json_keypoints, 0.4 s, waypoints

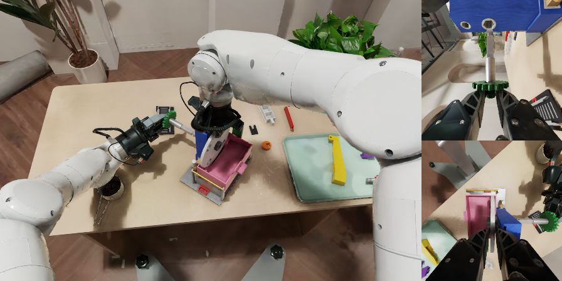R 495 -15 209, 1 0 -100, 59 81 1, 8. L 608 137 127, 63 -77 0, 1 1 -100, 16. Camera 83 16 816, 53 -2 -85, -5 -100 0
{"right": {"points": [493.4, -15.1, 328.9, 486.9, -26.2, 208.8, 503.3, -3.6, 209.1]}, "left": {"points": [532.0, 229.9, 127.4, 607.9, 137.1, 109.3, 607.7, 136.8, 145.1]}}

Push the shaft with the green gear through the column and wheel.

{"right": {"points": [493.2, -15.2, 321.4, 488.8, -23.6, 201.4, 500.6, -7.4, 201.5]}, "left": {"points": [532.0, 230.0, 127.4, 607.8, 137.1, 117.3, 607.7, 136.9, 137.3]}}
